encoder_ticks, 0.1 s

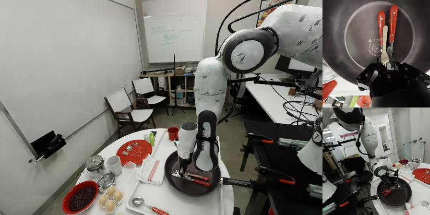R joints 1 66 -2 -116 2 187 4, 508 -24 29, 8 -4 -100, 11 99 -3, 36. Camera 400 492 712, 33 -83 -44, -94 -33 -8
2058,2798,2023,733,2071,4179,2093,36

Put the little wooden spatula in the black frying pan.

2034,2797,2042,740,2049,4197,2072,0
